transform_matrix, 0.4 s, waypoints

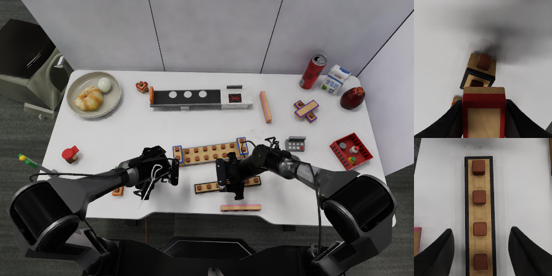R 218 -32 52, -8 48 -87, 98 17 1, 44. L 214 218 76, 8 39 -92, -99 -5 -11, 31. Camera 2 0 859, 42 3 -91, 4 -100 -1
right matrix: -0.155 0.985 -0.080 0.218 0.858 0.174 0.483 -0.032 0.489 0.006 -0.872 0.052; gripper: 0.044
left matrix: 0.090 -0.993 0.077 0.214 -0.920 -0.054 0.387 0.218 -0.380 -0.105 -0.919 0.076; gripper: 0.031

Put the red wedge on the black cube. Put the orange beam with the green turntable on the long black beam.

right gripper: 0.045
left matrix: -0.124 -0.985 0.121 0.223 -0.879 0.165 0.448 0.227 -0.461 -0.050 -0.886 0.075; gripper: 0.000
